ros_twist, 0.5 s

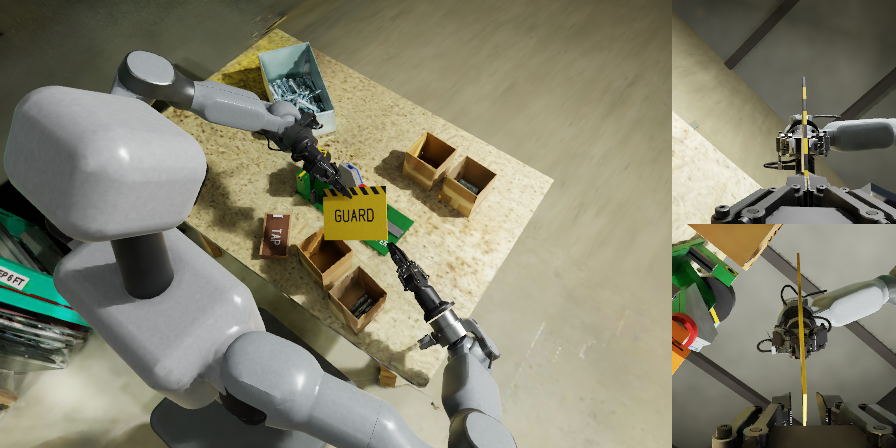R 434 -190 207, 30 93 19, -66 6 75, 23. L 470 -34 234, -18 -98 -12, -68 3 73, 3. Camera -47 -406 1143, 41 33 -85, 63 -77 0

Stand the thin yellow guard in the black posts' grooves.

right_twist: {linear: {x: 0.046, y: -0.029, z: 0.057}, angular: {x: -0.96, y: 0.07, z: 0.31}}
right_gripper: {position: 0.024}
left_twist: {linear: {x: 0.024, y: 0.068, z: 0.031}, angular: {x: 0.33, y: -0.56, z: -0.10}}
left_gripper: {position: 0.000}
